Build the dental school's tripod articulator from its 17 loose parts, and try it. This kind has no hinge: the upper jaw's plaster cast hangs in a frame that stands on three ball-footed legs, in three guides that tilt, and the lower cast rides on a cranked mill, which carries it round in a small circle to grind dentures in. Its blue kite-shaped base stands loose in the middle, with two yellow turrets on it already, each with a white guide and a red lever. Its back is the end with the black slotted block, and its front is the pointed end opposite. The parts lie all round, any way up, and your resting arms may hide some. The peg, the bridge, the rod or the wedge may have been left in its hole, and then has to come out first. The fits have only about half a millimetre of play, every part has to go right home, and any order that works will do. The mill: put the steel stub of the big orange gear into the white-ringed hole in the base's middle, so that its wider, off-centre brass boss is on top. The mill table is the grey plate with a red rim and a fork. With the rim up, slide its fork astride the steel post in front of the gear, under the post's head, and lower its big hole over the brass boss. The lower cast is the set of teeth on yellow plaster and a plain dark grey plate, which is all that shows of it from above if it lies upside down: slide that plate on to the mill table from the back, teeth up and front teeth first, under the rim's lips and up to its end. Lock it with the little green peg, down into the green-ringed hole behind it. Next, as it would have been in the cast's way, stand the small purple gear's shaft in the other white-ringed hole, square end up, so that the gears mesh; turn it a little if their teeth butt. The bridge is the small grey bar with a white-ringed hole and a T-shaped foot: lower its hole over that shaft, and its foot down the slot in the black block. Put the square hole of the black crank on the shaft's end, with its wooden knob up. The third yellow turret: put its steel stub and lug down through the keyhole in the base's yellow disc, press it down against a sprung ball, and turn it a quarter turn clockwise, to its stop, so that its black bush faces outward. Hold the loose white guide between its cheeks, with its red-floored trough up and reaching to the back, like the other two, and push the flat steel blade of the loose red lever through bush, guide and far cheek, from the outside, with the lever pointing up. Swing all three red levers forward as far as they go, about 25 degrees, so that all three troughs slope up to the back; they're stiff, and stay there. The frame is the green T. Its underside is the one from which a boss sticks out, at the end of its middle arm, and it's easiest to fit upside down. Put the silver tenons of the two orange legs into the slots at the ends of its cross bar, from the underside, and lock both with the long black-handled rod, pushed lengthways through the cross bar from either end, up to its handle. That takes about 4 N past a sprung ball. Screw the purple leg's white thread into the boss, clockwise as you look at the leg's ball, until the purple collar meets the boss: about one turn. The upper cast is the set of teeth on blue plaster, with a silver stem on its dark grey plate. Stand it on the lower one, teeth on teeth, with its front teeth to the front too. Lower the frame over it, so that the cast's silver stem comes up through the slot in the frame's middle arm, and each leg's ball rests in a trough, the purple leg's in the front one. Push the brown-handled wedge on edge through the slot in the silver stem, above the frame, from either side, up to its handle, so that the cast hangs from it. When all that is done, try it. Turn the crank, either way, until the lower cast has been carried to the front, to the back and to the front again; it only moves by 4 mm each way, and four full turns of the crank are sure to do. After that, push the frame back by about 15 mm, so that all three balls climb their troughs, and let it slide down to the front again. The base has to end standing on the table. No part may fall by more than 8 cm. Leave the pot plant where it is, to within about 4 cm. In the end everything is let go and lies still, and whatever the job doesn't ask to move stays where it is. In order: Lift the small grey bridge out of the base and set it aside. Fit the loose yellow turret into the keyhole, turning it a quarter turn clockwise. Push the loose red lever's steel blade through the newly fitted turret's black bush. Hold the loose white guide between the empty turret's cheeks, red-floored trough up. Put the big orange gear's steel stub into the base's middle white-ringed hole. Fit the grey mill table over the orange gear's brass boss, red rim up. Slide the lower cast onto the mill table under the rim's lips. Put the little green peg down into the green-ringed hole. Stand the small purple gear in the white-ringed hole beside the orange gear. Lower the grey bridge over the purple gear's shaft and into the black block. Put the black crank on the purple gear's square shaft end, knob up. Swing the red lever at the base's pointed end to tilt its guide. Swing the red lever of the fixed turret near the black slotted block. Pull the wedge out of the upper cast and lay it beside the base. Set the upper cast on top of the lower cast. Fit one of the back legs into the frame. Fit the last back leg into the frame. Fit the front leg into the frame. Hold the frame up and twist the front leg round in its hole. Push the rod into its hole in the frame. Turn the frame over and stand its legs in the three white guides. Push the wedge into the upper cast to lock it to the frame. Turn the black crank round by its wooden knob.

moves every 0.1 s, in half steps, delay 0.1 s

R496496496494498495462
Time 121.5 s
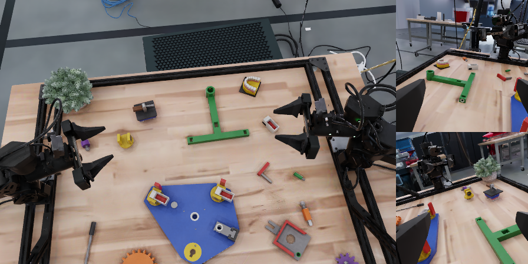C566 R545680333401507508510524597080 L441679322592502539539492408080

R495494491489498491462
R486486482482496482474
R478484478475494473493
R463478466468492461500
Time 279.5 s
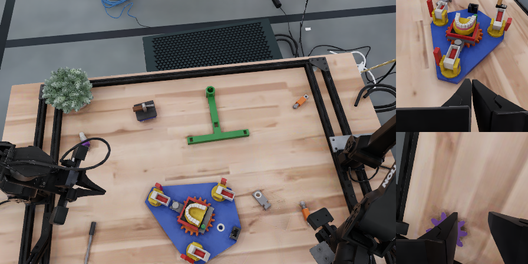C566 R580712254505597477458523588028 L439686291579560488486499401000

R544482498494490477500
R520490500497496490500
R506496501
hold
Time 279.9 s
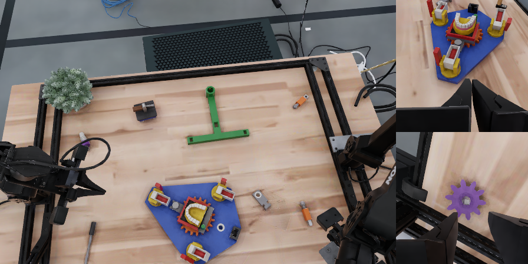C566 R588708254520595475457532585028 L439686291579560488486499401000

hold
hold
hold
R502500498504508498500
R502498496509516495500
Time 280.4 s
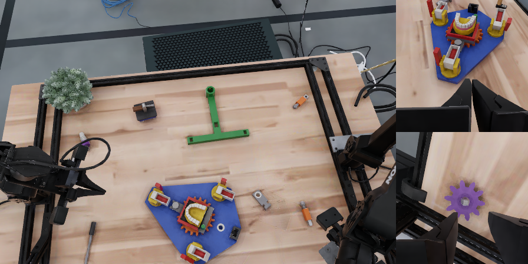C566 R588708254520595475458532585028 L439686291579560488486499401000

R503498494517534492500
R503498492521546488500
R505498490523550488500
R503498490523550490500
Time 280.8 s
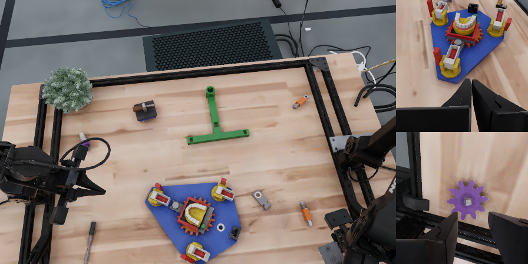C566 R588708253520596481482522596028 L439686291579560488486499401000

R503500492519538494500
R503500494515528495500
R500500498506512497500
hold
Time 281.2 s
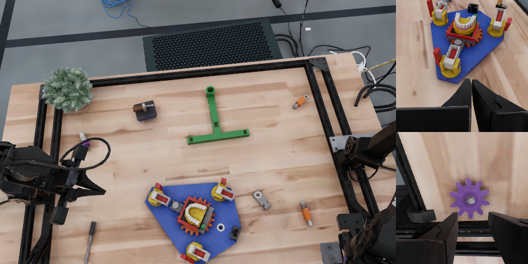C566 R589708252520597488505511599028 L439686291579560488486499401000

hold
hold
hold
R502506500
R502512498
